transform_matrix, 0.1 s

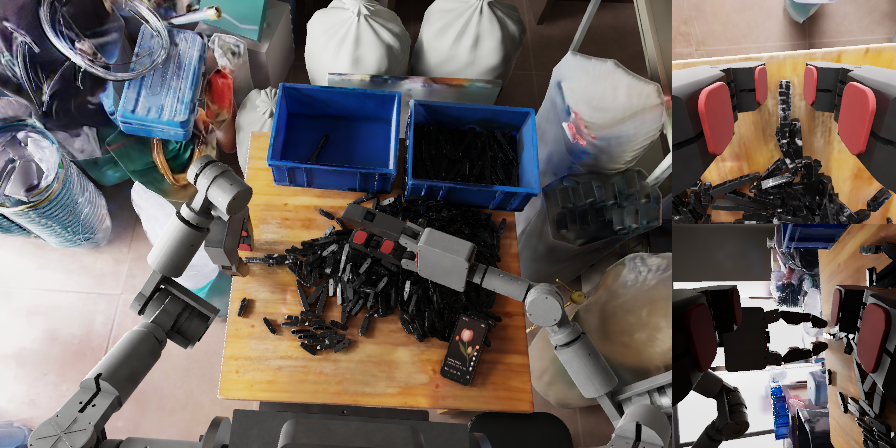R 537 6 171, 38 91 -17, -7 -15 -99, 106. L 496 289 17, -1 0 -100, 99 -10 -1, 50. Camera 41 17 1291, 41 3 -91, 6 -100 0
right matrix: 0.920 -0.072 0.385 0.537 -0.391 -0.150 0.908 0.006 -0.008 -0.986 -0.166 0.171; gripper: 0.106
left matrix: 0.102 0.995 -0.007 0.496 0.995 -0.102 -0.002 0.289 -0.003 -0.006 -1.000 0.017; gripper: 0.050

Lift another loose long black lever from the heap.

left matrix: 0.101 0.995 -0.013 0.496 0.995 -0.101 0.004 0.289 0.003 -0.014 -1.000 0.013; gripper: 0.044
